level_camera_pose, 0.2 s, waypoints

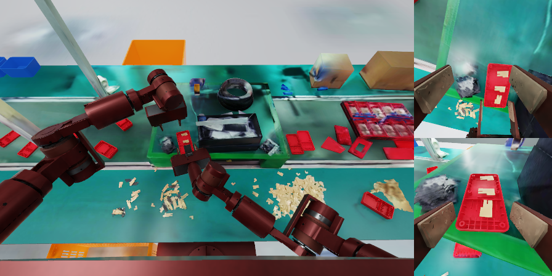R -84 675 379, -25 54 80, 96 1 30, 69. L -152 611 462, -6 98 17, 94 0 34, 69. Base. Head 0 57. Camera 798, 0 84 54, 100 0 0
R479669345475554580596501530069 L462653366494598517594500534069 B500500500 E500500

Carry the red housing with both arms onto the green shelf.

R479666345475554581596500529068 L462653366494598517594500534068 E500499
